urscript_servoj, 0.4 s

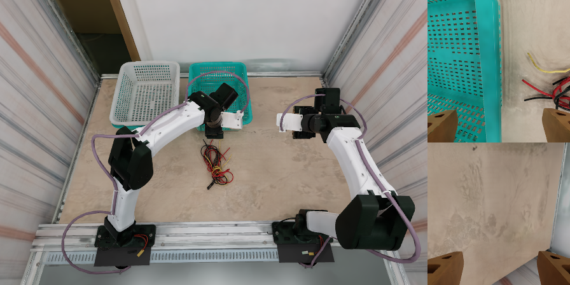R joints -2 74 60 -40 -9 -91, 344 -298 180, 60 12 -79, 80 -2 60, 55. L joints -44 120 107 -56 -11 50, 375 -16 129, 40 -11 -91, -92 1 -40, 65. Camera -114 -1 851, 49 0 -87, -2 -100 -1
servoj([-0.0380, 1.2855, 1.0552, -0.6930, -0.1537, -1.5812]) # right
rq_move(105) # right
servoj([-0.7726, 2.0917, 1.8755, -0.9715, -0.1950, 0.8714]) # left
rq_move(76) # left

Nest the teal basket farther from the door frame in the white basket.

rq_move(102) # right
servoj([-0.8061, 2.0826, 1.6195, -0.5271, -0.3423, 0.8999]) # left
rq_move(81) # left
